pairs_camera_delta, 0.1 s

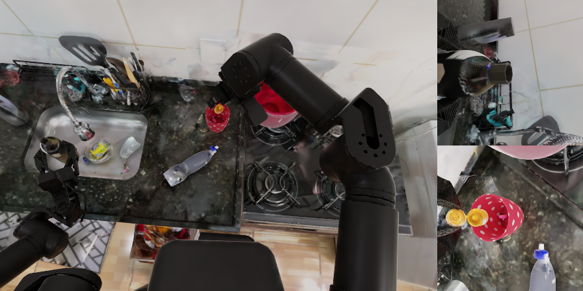R -6 -152 834, -26 6 96, -78 57 -25, 27. L -563 -4 836, -45 -80 38, 88 -34 33, 59. Camera 1036, 4 -33 -94

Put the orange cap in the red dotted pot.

R: position x=+0 y=+0 z=+0 rotation rx=-0.1 ry=+0.1 rz=-0.1 grip=-27 | L: position x=-42 y=-47 z=+6 rotation rx=-1.6 ry=+2.8 rz=-6.4 grip=-41
